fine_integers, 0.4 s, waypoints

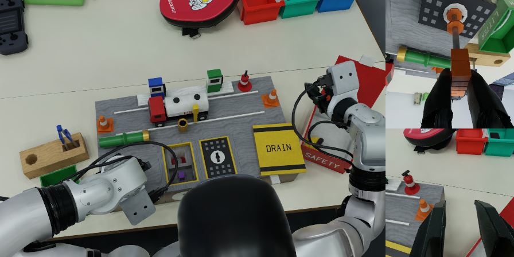R 363 -274 190, 89 18 -42, 20 -98 0, 28. L 222 164 185, 42 20 -88, -42 91 0, 13. Camera -55 55 849, 46 -7 -88, -14 -99 0
36301,-27358,19006,-25452,-2571,-16332,2839,22192,16448,18484,-5738,26005,1483,1301

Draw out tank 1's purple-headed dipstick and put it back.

36313,-27371,18988,-25455,-2567,-16330,2938,22272,16618,18409,-10037,24832,2361,0
